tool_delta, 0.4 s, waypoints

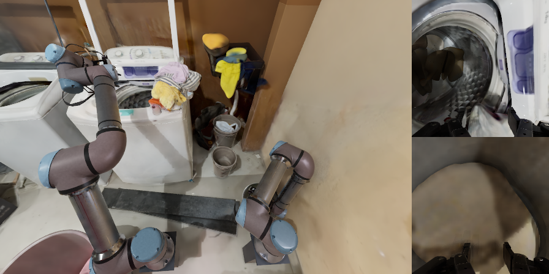R 451 1360 497, 2 100 -5, -95 0 -32, 49. L -519 453 879, 34 70 63, 17 -70 69, 62. Camera 1420, 1 73 68, 100 -1 0

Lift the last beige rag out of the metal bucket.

R500500504500500500501 L492514470495500498501
